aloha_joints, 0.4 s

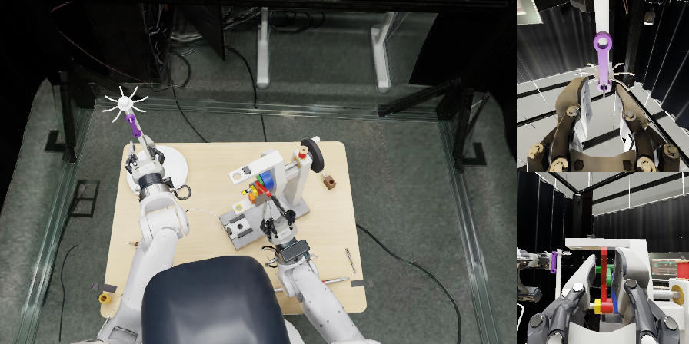R joints -99 -61 61 -111 -73 7 -46, 386 -100 353, 58 31 75, 46 -89 1, 18. L joints 80 -89 -70 -115 -68 -34 45, 544 235 367, 93 36 0, -36 93 1, 27. Camera 17 -44 1255, 44 -3 -90, -1 -100 2
[1.392, -1.558, -1.225, -2.015, -1.178, -0.602, 0.780, 0.21, -1.721, -1.072, 1.061, -1.935, -1.277, 0.118, -0.809, 0.14]

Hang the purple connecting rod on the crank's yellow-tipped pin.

[1.370, -1.564, -1.238, -1.978, -1.191, -0.606, 0.757, 0.21, -1.721, -1.072, 1.061, -1.935, -1.277, 0.118, -0.809, 0.15]
